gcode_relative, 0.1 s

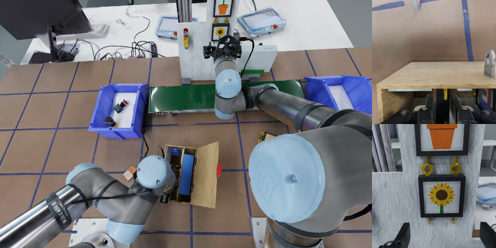R 795 -148 283, 95 -4 -32, -4 -100 0, 87. L 245 79 98, -1 1 -100, 99 -15 -1, 26. Camera 183 -26 814, 41 5 -91, -1 -100 -6

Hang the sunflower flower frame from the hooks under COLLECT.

T1 G91 G1 X0.0 Y0.0 Z0.0 A0.0 B0.0 C0.0 S87.2
T2 G91 G1 X1.0 Y0.0 Z17.7
